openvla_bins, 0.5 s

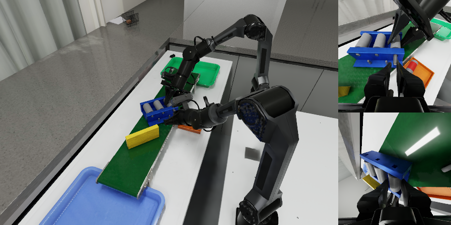R 4 -42 902, -40 91 13, 72 22 66, 30. L 33 9 850, -35 -9 93, 91 -27 31, 9. Camera 683, 0 -74 -67

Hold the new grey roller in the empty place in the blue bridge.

128 128 128 128 128 128 0 126 125 132 128 128 128 0
